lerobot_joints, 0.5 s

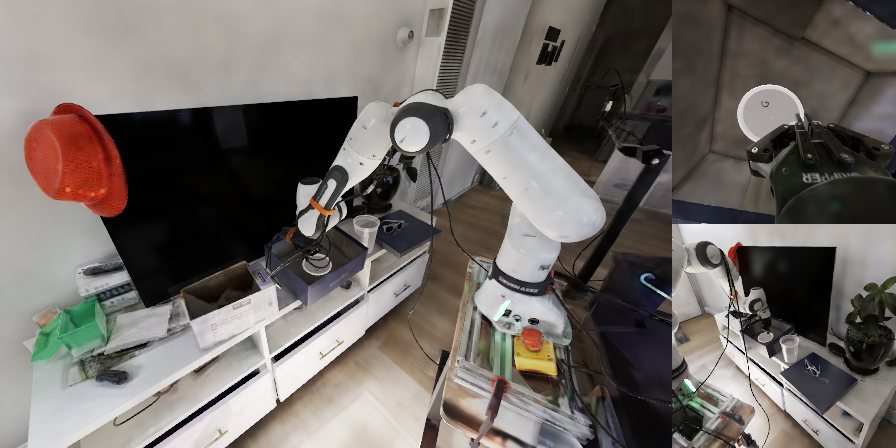R joints 11 51 -9 -102 11 160 80, 658 18 62, 11 -3 -99, 99 11 11, 9. Camera 147 682 742, 42 -74 -53, -86 -51 3
{"j1.pos": 10.9, "j2.pos": 50.8, "j3.pos": -8.9, "j4.pos": -102.4, "j5.pos": 10.7, "j6.pos": 159.9, "j7.pos": 79.9, "grip.pos": 11}

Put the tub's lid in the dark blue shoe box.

{"j1.pos": 14.7, "j2.pos": 54.7, "j3.pos": -9.9, "j4.pos": -97.0, "j5.pos": 10.5, "j6.pos": 157.1, "j7.pos": 84.1, "grip.pos": 0}
